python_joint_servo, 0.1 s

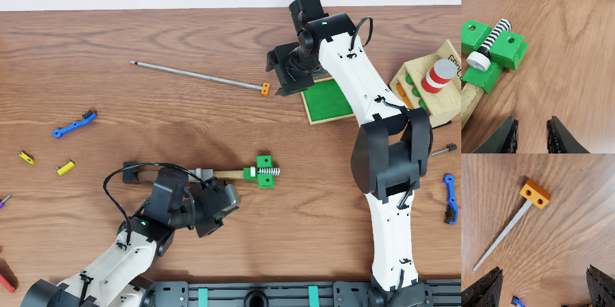R joints 18 136 123 -62 -22 86, 481 -43 107, 12 42 -90, -90 -34 -28, 58. L joints -24 70 13 10 37 30, 200 60 67, 28 -75 -59, -93 -37 2, 18. Camera 22 31 905, 33 3 -94, 0 -100 -4
right.servo_j([0.312, 2.367, 2.145, -1.087, -0.391, 1.495])
right.gripper.move(0.058)
left.servo_j([-0.412, 1.222, 0.233, 0.171, 0.642, 0.523])
left.gripper.move(0.018)

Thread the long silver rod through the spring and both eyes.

right.servo_j([0.295, 2.495, 2.358, -1.144, -0.378, 1.953])
right.gripper.move(0.059)
